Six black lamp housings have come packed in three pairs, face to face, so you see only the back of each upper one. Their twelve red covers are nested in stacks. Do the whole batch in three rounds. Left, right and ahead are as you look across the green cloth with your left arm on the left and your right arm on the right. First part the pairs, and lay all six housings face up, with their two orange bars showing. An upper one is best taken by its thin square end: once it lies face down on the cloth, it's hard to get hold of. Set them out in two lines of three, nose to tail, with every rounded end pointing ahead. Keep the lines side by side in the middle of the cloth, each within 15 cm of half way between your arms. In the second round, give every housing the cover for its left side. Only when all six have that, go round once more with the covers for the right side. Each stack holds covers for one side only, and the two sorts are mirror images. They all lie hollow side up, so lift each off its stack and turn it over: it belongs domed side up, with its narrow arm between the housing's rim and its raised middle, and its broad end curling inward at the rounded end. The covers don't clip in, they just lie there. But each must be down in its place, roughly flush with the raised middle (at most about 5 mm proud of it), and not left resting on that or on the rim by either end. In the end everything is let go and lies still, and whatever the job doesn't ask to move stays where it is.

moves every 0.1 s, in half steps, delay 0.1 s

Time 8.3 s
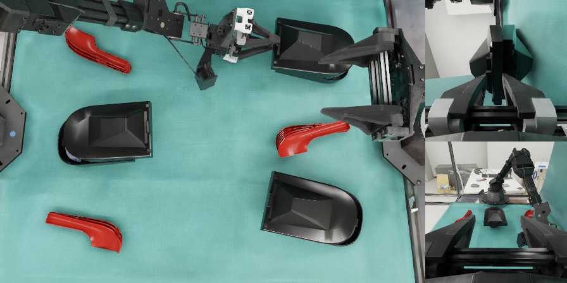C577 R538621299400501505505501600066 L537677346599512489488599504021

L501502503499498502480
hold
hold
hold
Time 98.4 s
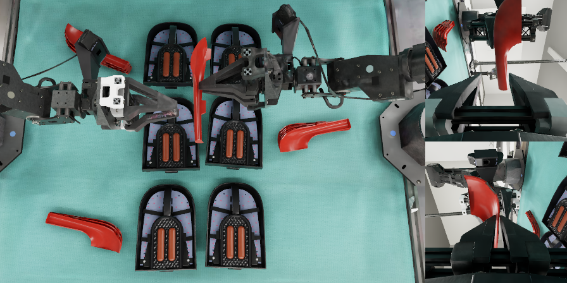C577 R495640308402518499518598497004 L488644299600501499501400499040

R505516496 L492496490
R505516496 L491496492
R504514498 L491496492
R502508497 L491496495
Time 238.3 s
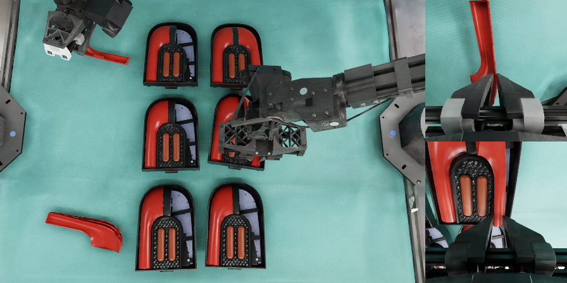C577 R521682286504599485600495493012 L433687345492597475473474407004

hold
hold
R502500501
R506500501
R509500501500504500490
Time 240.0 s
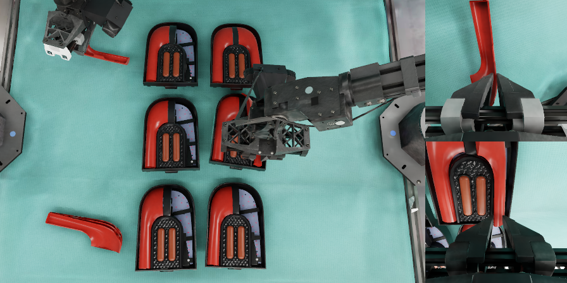C577 R522681286503599485600496492011 L433687345492597475473474407004

R502508501
R500514500
R500516500
R499516502
R502514501
R502512501
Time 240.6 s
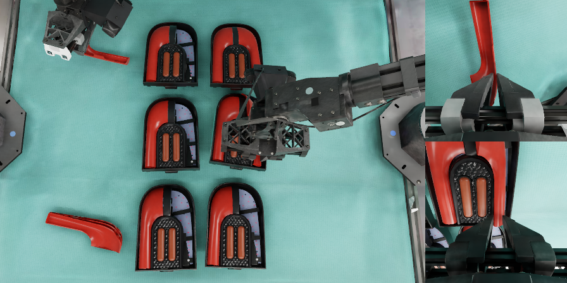C577 R522682286502599485600497491011 L433687345492597475473474407004

R503510499499500497520
R502510501499500497520
R500510500499500497516
R500506500
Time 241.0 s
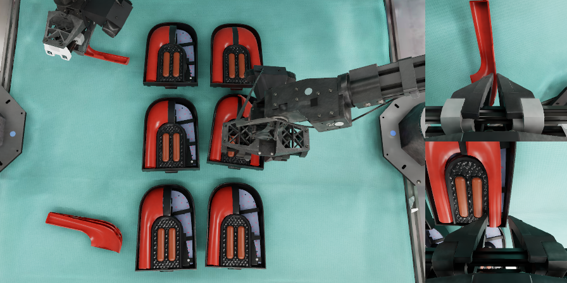C577 R522683286502599485600496491030 L433687345492597475473474407004

R500506500
R499506502
R499506502
R499496502
R499486502
R499478518501500498510
R492474528501500503510
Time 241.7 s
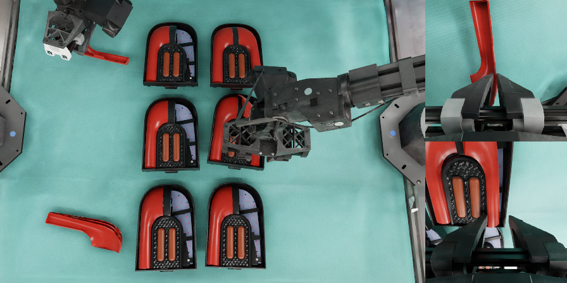C577 R523683286505599484599493491034 L433687345492597475473474407004

R487472537501500505505
R485470533501500505500
R485474521501500505500
R485476517500498507507
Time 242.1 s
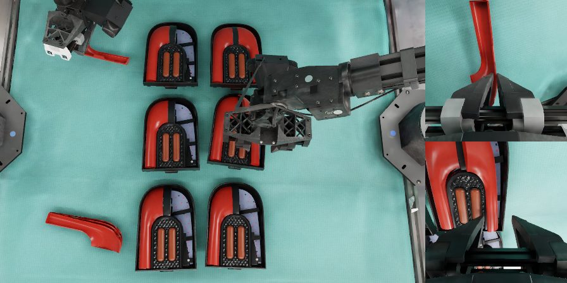C577 R524681291506599485599492491040 L433687345492597475473474407004

R484478518500498507507
R485478521500500507500
R485478521
R486478519
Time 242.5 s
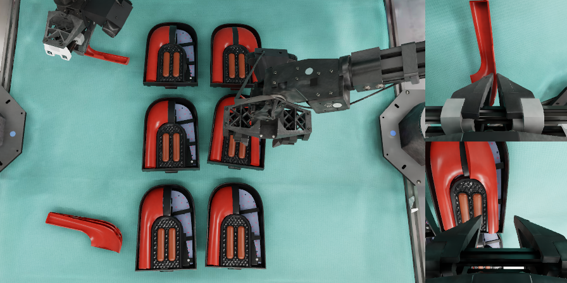C577 R523680294506599485599493491046 L433687345492597475473474407004

R484478514501498505500
R485480509
R485482505500498507500
R487484506500500507500
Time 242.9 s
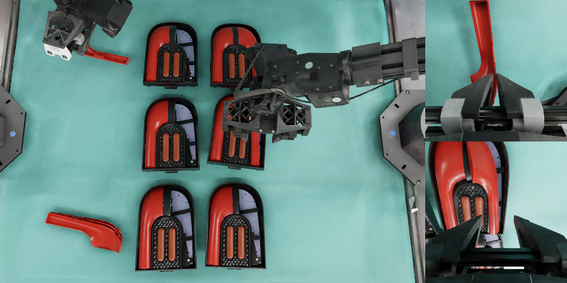C577 R523679295506599485599493491046 L433687345492597475473474407004

R487484506
R488484504
R491486504
R495492501
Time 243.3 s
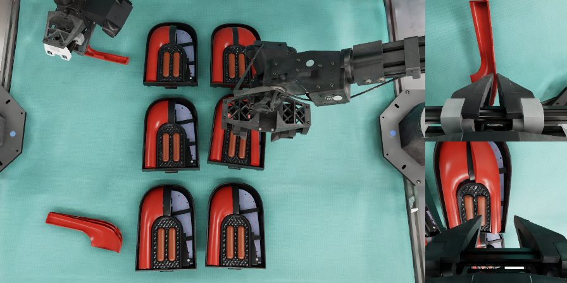C577 R522678296504599485599495491046 L433687345492597475473474407004

R497496501
hold
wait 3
R498504485500498500492
R497508470501498503492
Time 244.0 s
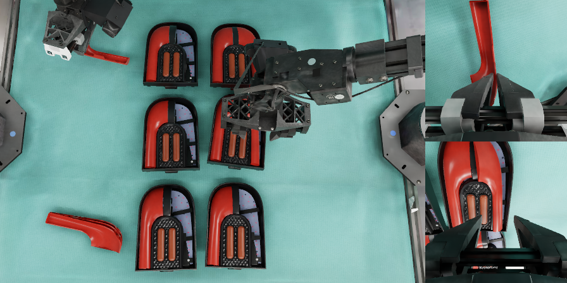C577 R522677296503599485600496491045 L433687345492597475473474407004

R497510458502498504481
R501512456502498501485
R508516460503498499492
R510516469
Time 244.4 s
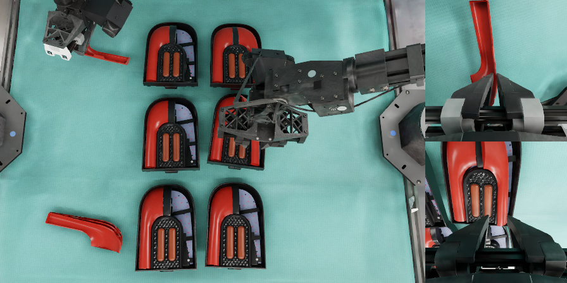C577 R519677291499599486600500492025 L433687345492597475473474407004

R509516473
R511516474499498497500
R513516482
R514520485
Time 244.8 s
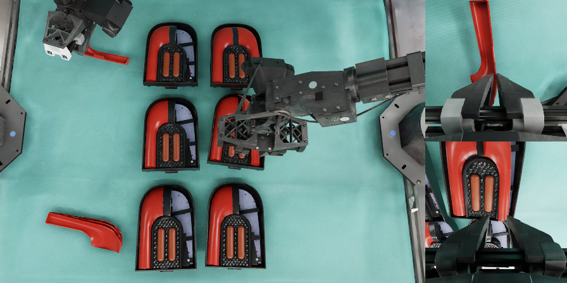C577 R519678288498599487600501492025 L433687345492597475473474407004

R513524487
R514526485
R516524486
R516522489501500494500
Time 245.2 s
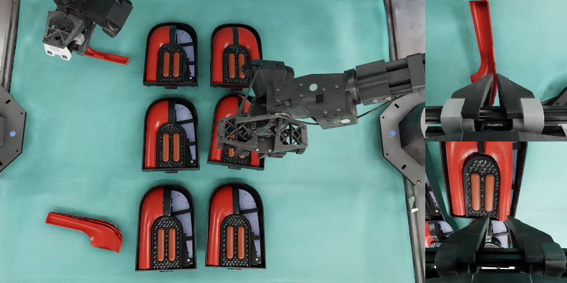C577 R519678287496599486600503492025 L433687345492597475473474407004

R515522491500500493500
R515520491500500493500
R515520491500500493500
R515520491500500493500
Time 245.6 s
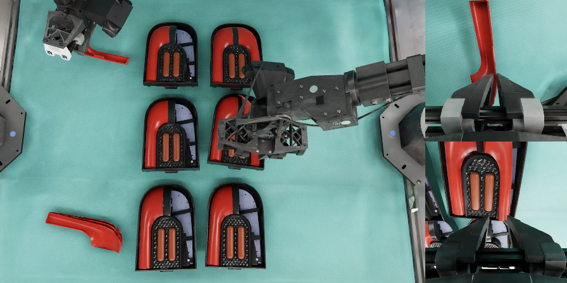C577 R519679287497599487600502492025 L433687345492597475473474407004

R511516493
R508510495
R504504498
hold
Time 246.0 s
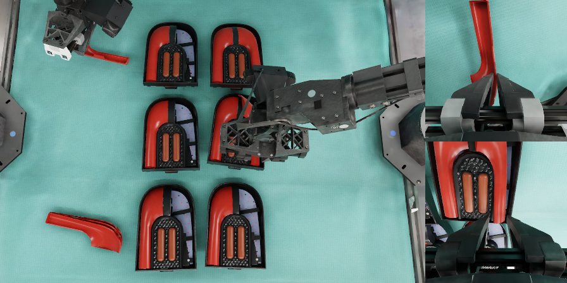C577 R520681286499599486600500492025 L433687345492597475473474407004

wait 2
R500504500
R498508499
R499514497
R499514497
R499512497
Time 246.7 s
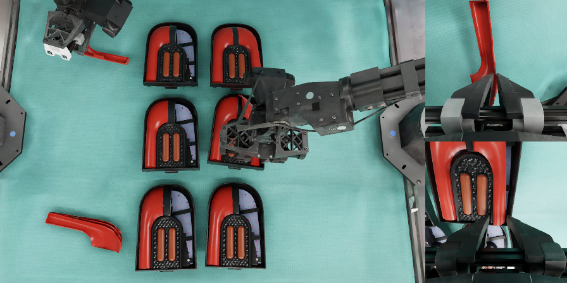C577 R521683285499599486600500492025 L433687345492597475473474407004

R501510498
R501510498
R500510500
R502510501
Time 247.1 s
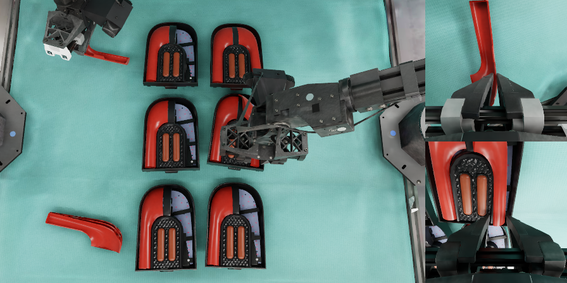C577 R520683285499599486600500492024 L433687345492597475473474407004

R502510501
R502510501
R502510501
R502510501
R501510503
R501510503
R501510503
R501508503503500502500
R501508503503500507500
R502506504503500514500
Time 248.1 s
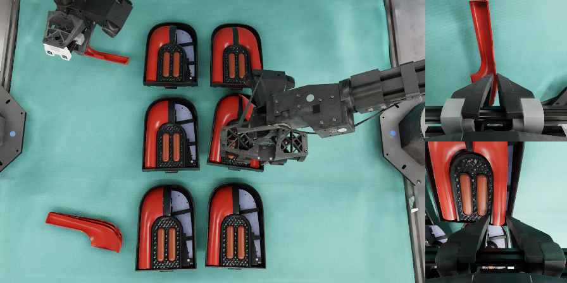C577 R520683285498599486600501492024 L433687345492597475473474407004

R501504505504500516500
R503504507503500514500
R501502505504500509500
R503502507
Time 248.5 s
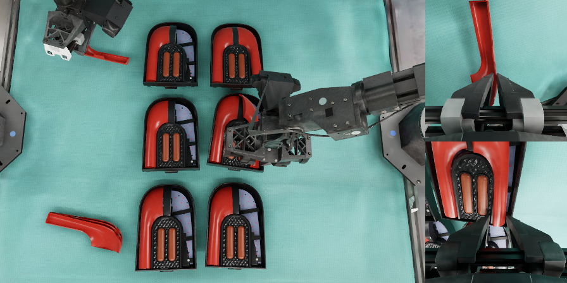C577 R520683285489599488599510492024 L433687345492597475473474407004

R502502504
R502502504
R502502504
R502502504
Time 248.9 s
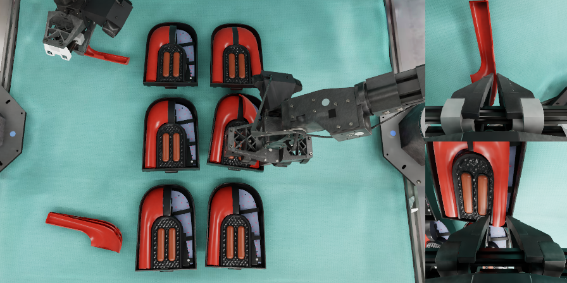C577 R520683285488599488599511492024 L433687345492597475473474407004

R502502504
R502502504
R502502504
R502502504
R502502504
R504502505
R505500503
R504500505500500500476
R505500503500500500476
R502500504500500500483
R502500504500500500483
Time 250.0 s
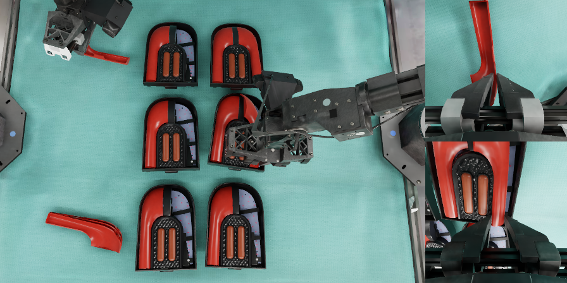C577 R520683285488599488599511492018 L433687345492597475473474407004

R502500504500500500484
R502494504
R502486504
R502480504
R500472504
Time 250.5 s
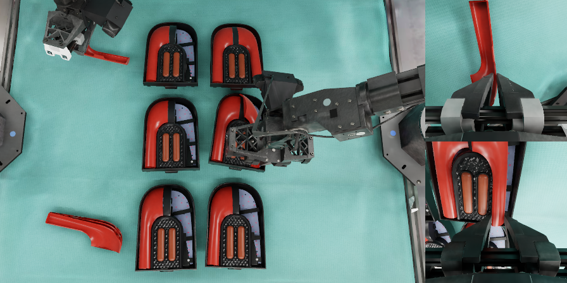C577 R521683285489599488599510492017 L433687345492597475473474407004

R495476504
R493480503
R491482504
R491482504
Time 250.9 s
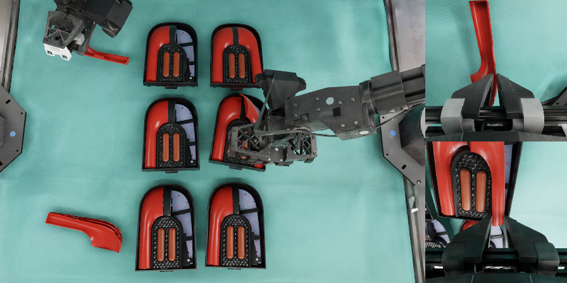C577 R522682285490599488599509492016 L433687345492597475473474407004

R491484504
R490484505
R491488504
R493492503
R495494501
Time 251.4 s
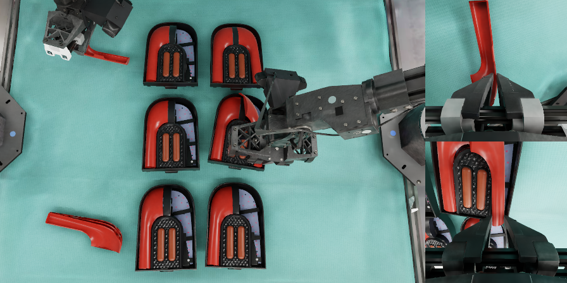C577 R522680285489599488599510492016 L433687345492597475473474407004

R496496502
R496498502
hold
hold
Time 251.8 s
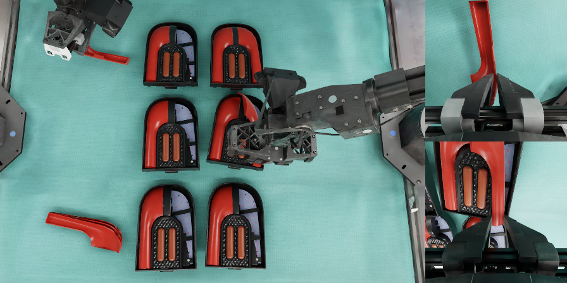C577 R521680285488599488599511492016 L433687345492597475473474407004

hold
R499500502498500492490
R500498500498500485490
R502502501497502475490
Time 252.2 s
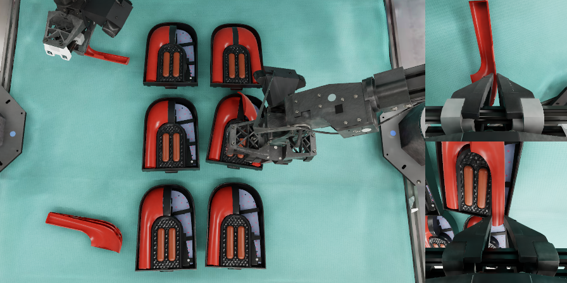C577 R521679285489599488599510491016 L433687345492597475473474407004

R505508499496500467490
R505510499496502465490
R505508499496502465490
R505506499496502465490
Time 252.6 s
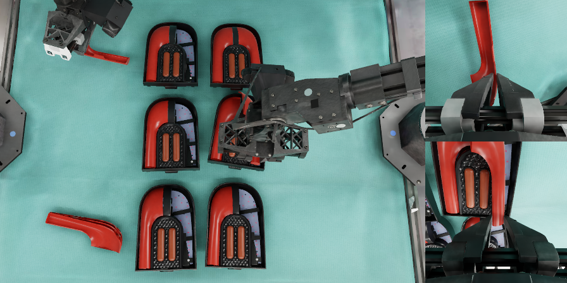C577 R520679285508599486599491491016 L433687345492597475473474407004

R507508497496502465490
R507508497496502465490
R505506499494504464490
R507504500495504466490
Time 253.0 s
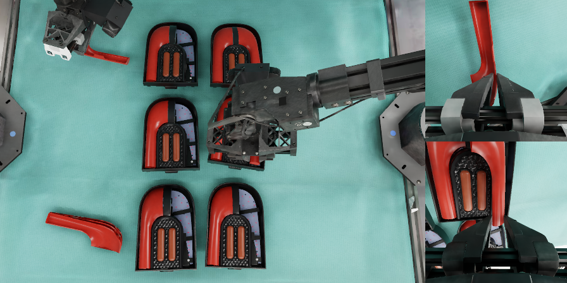C577 R520679285524596483596475491016 L433687345492597475473474407004

R508504498495504469490
R507504497498502480490
R507506497500502488490
R505506496
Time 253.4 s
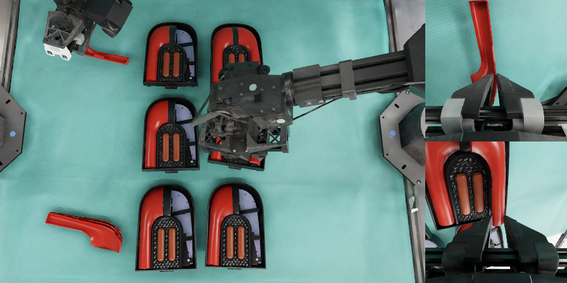C577 R521679286536591481592462490016 L433687345492597475473474407004

R507506497
R507506497
R507506497
R505504496
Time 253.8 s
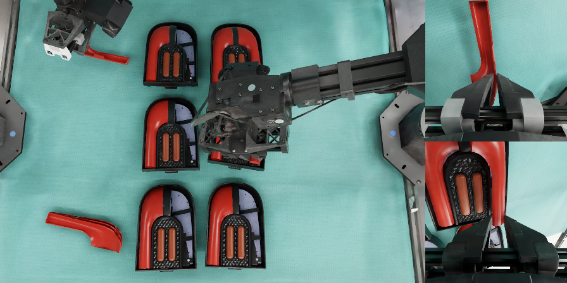C577 R521679286537591481592461490016 L433687345492597475473474407004

R503504495
R502502497
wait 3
R503502499
R505504499
R505510499499500502490
R508514498
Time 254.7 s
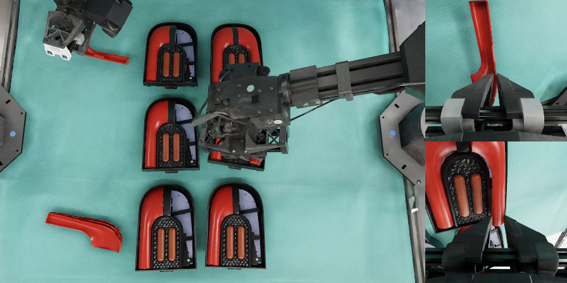C577 R521680286537591481591460489015 L433687345492597475473474407004

R508514498
R507512500497498501490
R507510500
R505508499
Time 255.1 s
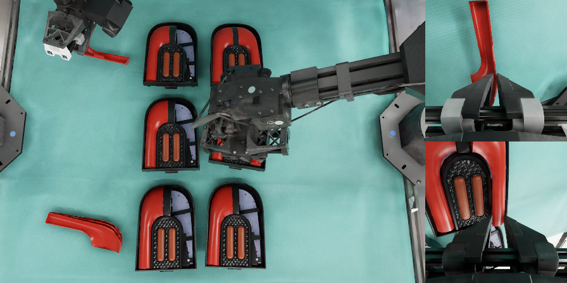C577 R521681285537591480591461489015 L433687345492597475473474407004

R504506500
R504506500
R504506500
R504506500
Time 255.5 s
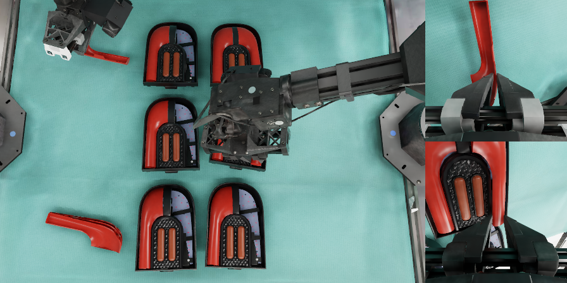C577 R522682285537591480591461489015 L433687345492597475473474407004

R503504502
hold
hold
hold
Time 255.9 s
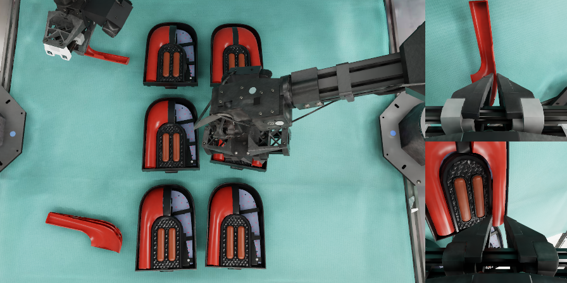C577 R522682285537591479591460490015 L433687345492597475473474407004

hold
R501498503
R502496501
R502494501
R502492501
R502492501
R502492501
R502492501
R502492501
R502494501
R502494501
R502496501
hold
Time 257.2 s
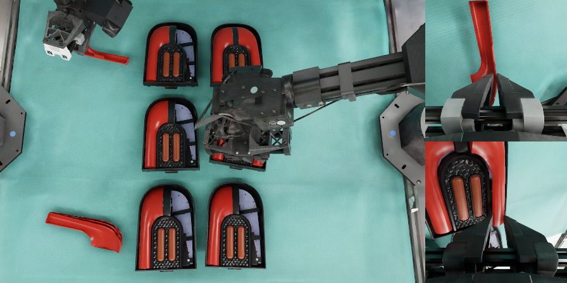C577 R522681285537591480591461490015 L433687345492597475473474407003

hold
hold
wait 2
R500500500499502497490
R498500499498504496490
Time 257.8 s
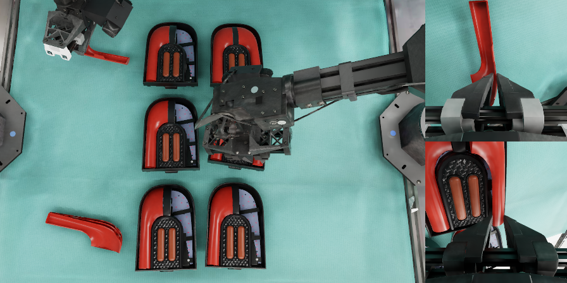C577 R522681285537591480591461490015 L433687345492597475473474407003

R497502501496506495490
R493502500495508497490
R492504502498506496490
R493506503
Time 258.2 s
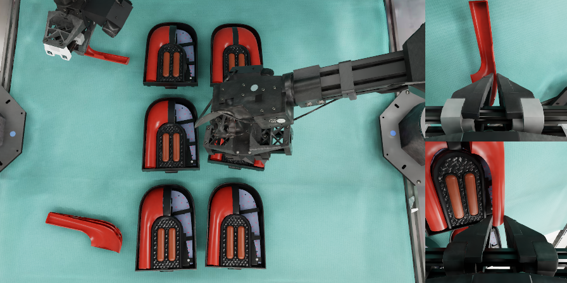C577 R523680284538590477591459490015 L433687345492597475473474407003

R495508501
R493508503
R496504502
hold
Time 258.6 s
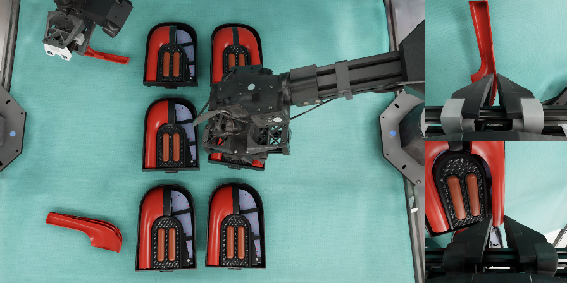C577 R522681285538589477590458489015 L433687345492597475473474407003

hold
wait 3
R499502502497500501490
R501504503
R501506503494500499490
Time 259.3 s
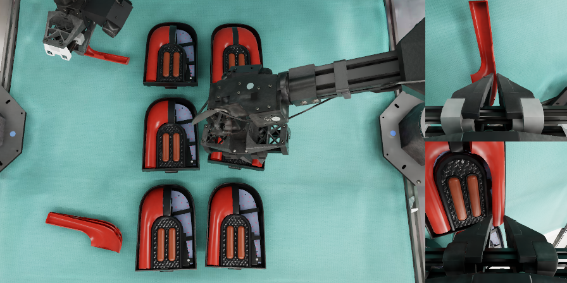C577 R522681285538589476590458488015 L433687345492597475473474407003

R502508501494498499490
R503506499
R501504498
R501504498
